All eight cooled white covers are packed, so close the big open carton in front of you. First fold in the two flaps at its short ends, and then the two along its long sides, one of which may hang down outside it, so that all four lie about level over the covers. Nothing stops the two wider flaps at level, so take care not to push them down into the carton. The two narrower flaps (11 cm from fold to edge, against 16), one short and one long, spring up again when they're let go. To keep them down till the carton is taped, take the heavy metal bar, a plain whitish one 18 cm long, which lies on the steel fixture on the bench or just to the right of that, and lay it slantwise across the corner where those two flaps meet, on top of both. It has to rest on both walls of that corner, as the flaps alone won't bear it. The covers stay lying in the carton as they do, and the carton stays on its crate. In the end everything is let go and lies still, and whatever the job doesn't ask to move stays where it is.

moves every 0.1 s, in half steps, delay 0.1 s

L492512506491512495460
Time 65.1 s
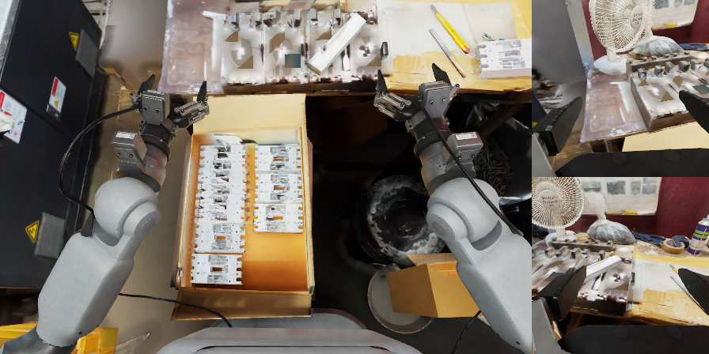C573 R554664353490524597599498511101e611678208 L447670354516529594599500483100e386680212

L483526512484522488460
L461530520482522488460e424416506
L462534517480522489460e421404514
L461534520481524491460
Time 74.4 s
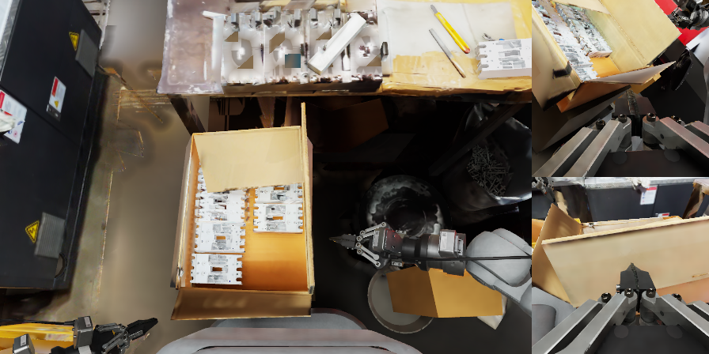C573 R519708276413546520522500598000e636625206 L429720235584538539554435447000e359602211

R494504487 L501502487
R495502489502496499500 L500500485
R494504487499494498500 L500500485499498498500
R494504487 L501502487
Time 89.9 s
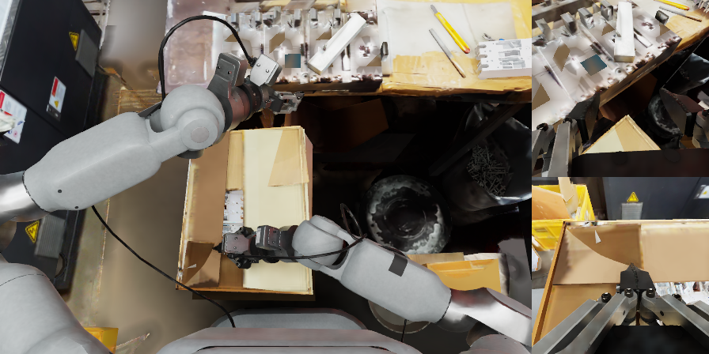C573 R453739275425566506508500600000e592691230 L503684355549569553579490440066e383635274

L535480539504504505500
L545482548505506506500e547448551
L554478552505506506500e554436557
L532480543505504506500
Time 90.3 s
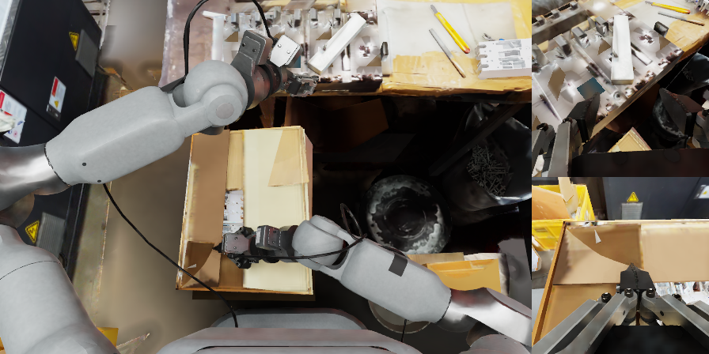C573 R453739275425566506508500600000e592691230 L511682363548570553578495437066e392630282

L527486536
L527490532503502503500e534460527
L530490528e534450527
L522488525
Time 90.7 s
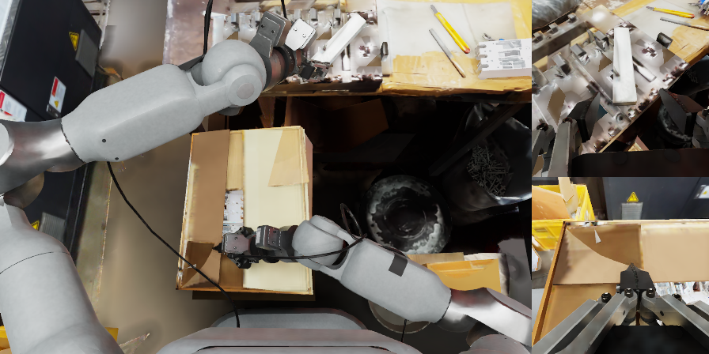C573 R453739275425566506508500600000e592691230 L516681370546571553577498436066e399623289

L518492520
L517492514e521460513
L516490512e521448513
L513488514
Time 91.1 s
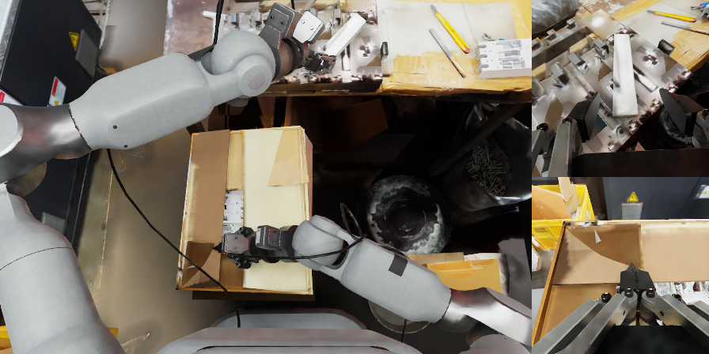C573 R453739275425566506508500600000e592691230 L519681373546571553577498436066e403618291

L514490511503502501500
L516492511
L512490508e519460507
L508490503e513460505
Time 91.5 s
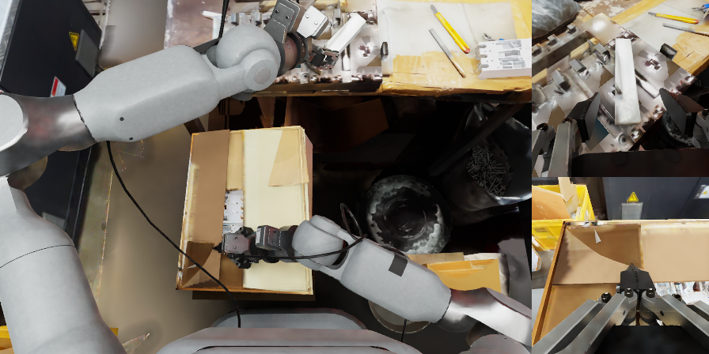C573 R453739275425566506508500600000e592691230 L521681376546571553577499436066e405614293

L503490501
L506492499
L508492499
L505494498
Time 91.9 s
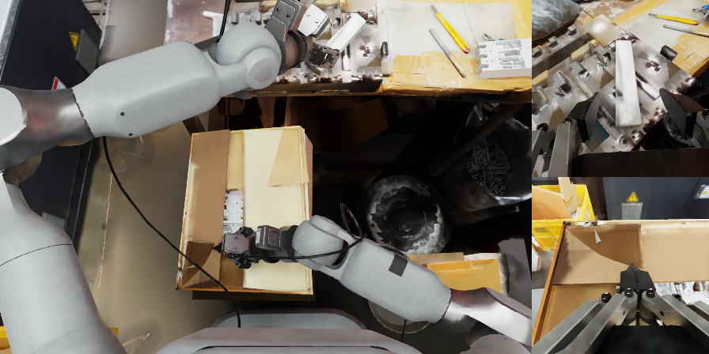C573 R453739275425566506508500600000e592691230 L521681376546571554577499436066e406610293

L504496498
L504496498
hold
hold
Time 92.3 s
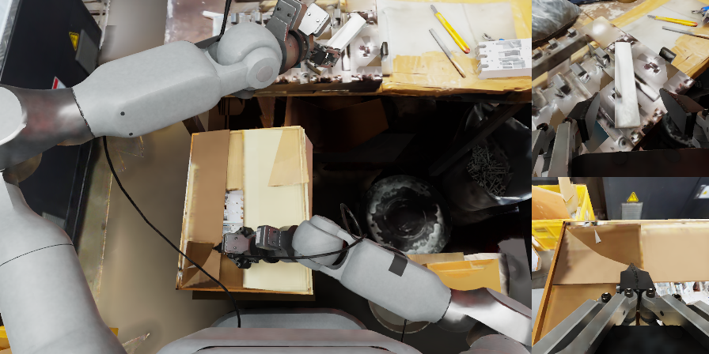C573 R453739275425566506508500600000e592691230 L521680376546570554576499435066e407610293

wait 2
L512522517
L524544533
L517548532
L511542530e537502514
L513534529e537496514
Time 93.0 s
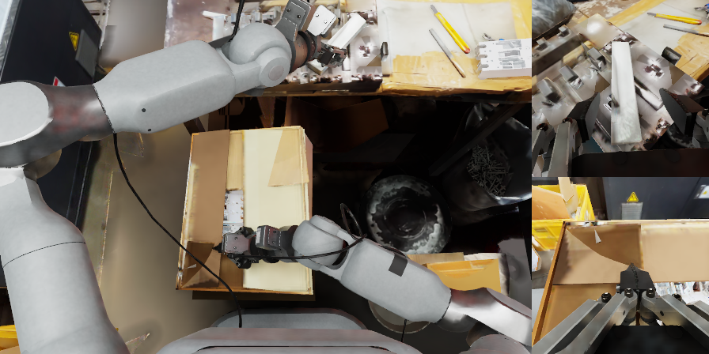C573 R453739275425566506508500600000e592691230 L526686380547570553576499435066e412612296

L510532526
L504522523
L503522516
L506520513
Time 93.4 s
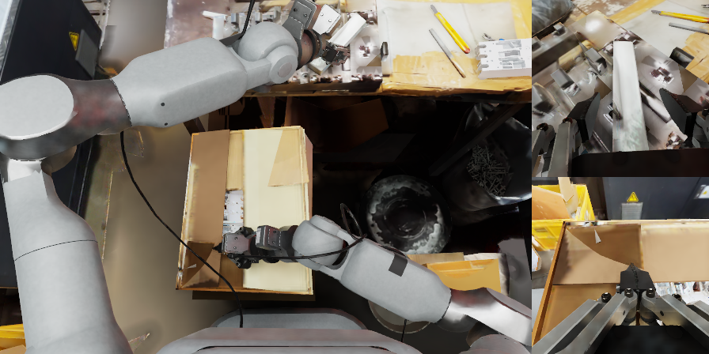C573 R453739275425566506508500600000e592691230 L528691384547570554576499435066e418612298

L505518511
L503516512
L503516512e518498505
L503516512e518498505
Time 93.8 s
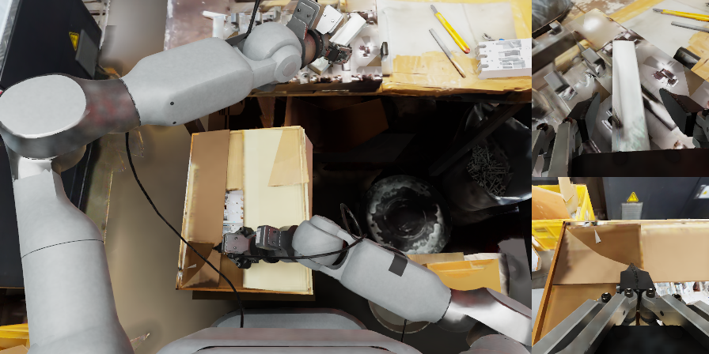C573 R453739275425566506508500600000e592691230 L530694386547570554576499435066e420614299

L502512510
L500504509
L498504505
L496506502
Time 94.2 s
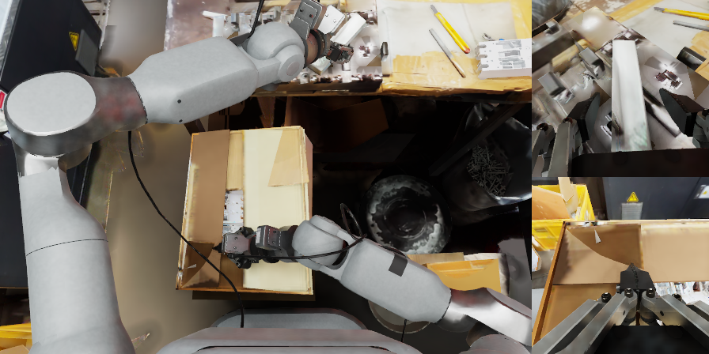C573 R453739275425566506508500600000e592691230 L531695388547570554576499435066e423613299

L496506502
L498506501
L498504501
hold
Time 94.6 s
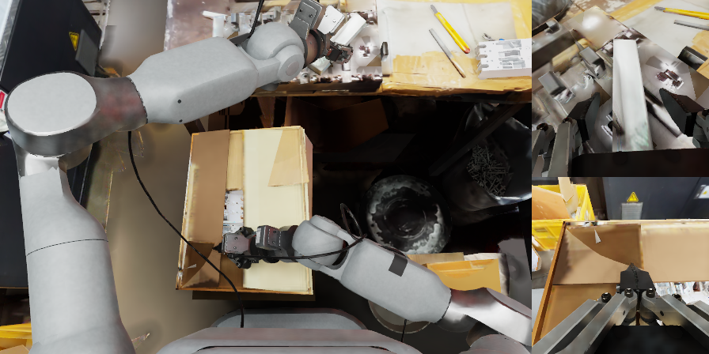C573 R453739275425566506508500600000e592691230 L531695388547570554576499435066e423613299

hold
hold
L498500501501498502460
L500500500501498502460
L503500497500500500460
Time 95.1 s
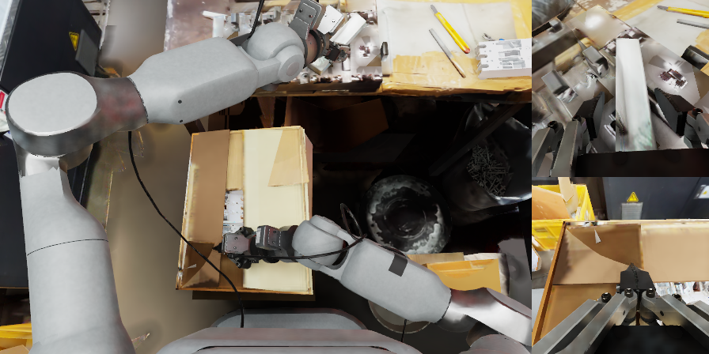C573 R453739275425566506508500600000e592691230 L530696388545570555577500436046e423614300

L501500497500500500463
L500500500500500500466
L500500500500500500466
L500500500500500500466
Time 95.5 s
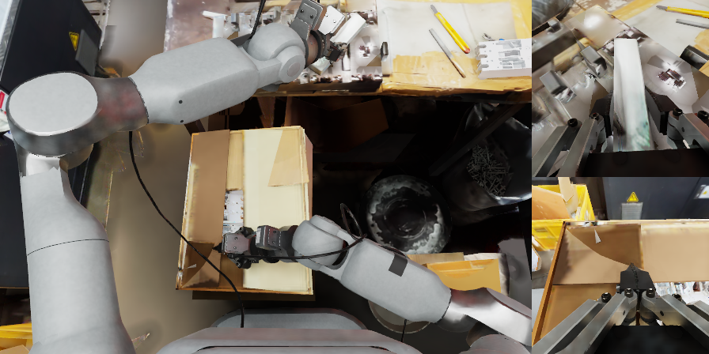C573 R453739275425566506508500600000e592691230 L530696388546570554577500436034e422613299

L494472492
L489442485
L475436474502508499490
L466434469505514496490
L468452477505510496490
